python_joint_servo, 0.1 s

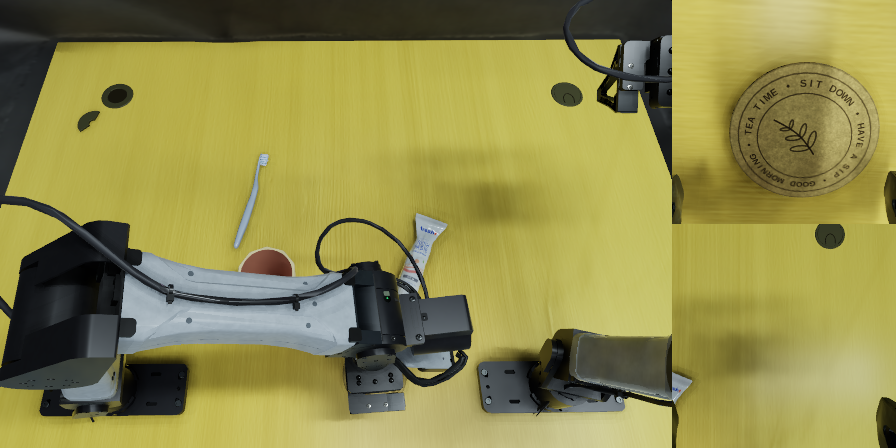R joints -13 77 99 -84 -7 -11, 277 -355 309, 49 1 -87, 0 -100 -1, 98. L joints -85 108 78 -55 0 2, 33 -54 51, 1 -8 -100, -100 -6 0, 98. Camera -80 0 720, 43 -1 -90, -1 -100 0
right.servo_j([-0.230, 1.345, 1.735, -1.462, -0.117, -0.192])
right.gripper.move(0.098)
left.servo_j([-1.482, 1.892, 1.365, -0.961, 0.001, 0.031])
left.gripper.move(0.098)

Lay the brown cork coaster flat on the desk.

left.servo_j([-1.490, 1.904, 1.352, -0.936, 0.002, 0.023])
